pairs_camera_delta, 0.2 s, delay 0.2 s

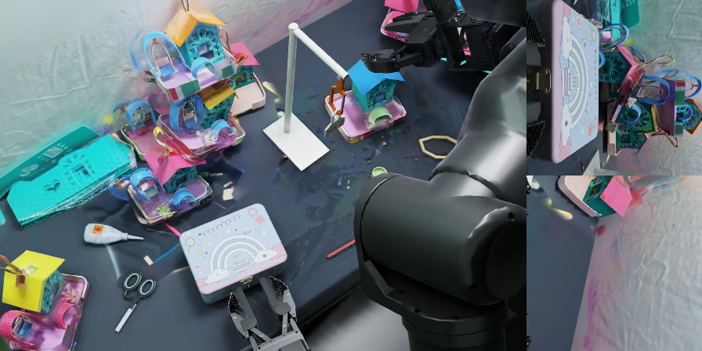R 213 -268 1161, -66 -18 73, 61 -69 38, 82. L -20 203 1046, -40 -72 57, 92 -36 18, 35. Camera 1084, 0 -46 -89

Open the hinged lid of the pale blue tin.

L: position x=-5 y=-6 z=+5 rotation rx=+0.1 ry=-0.1 rz=-0.2 grip=+1
